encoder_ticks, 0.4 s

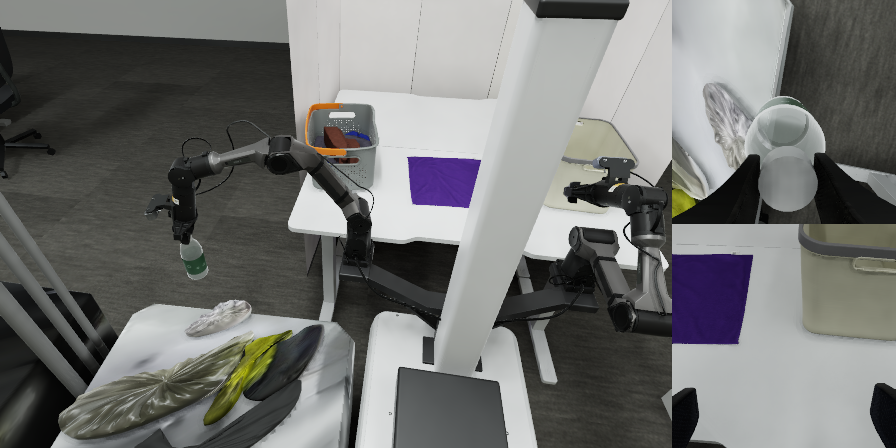R joints 0 -1 -29 2 66 -3, 102 -294 441, 84 7 -53, 8 -100 0, 100. L joints 103 128 -108 -1 65 0, -102 794 306, -5 19 -98, 98 20 -1, 30. Camera -863 230 1077, 75 13 -65, 16 -99 0
2050,2040,1719,2075,2796,2016,100,3224,3500,816,2036,2785,2046,30

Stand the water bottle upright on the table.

2050,2040,1719,2075,2796,2016,100,3106,3267,1067,2032,2738,2049,0
